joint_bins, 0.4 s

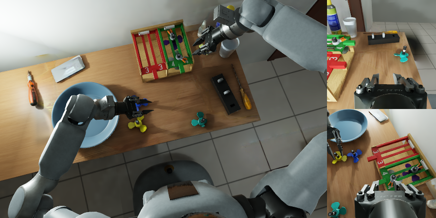R joints -119 -51 68 83 78 -22 -50, 563 -166 267, 15 48 -86, 95 -30 0, 36. L joints 44 -39 4 -104 -23 27 62, 407 40 133, 4 -81 -58, -100 -5 1, 35. Camera 160 34 1109, 22 -4 -97, -19 -98 0

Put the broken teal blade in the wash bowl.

128 128 128 128 128 128 128 90 101 85 164 133 152 137 141 91
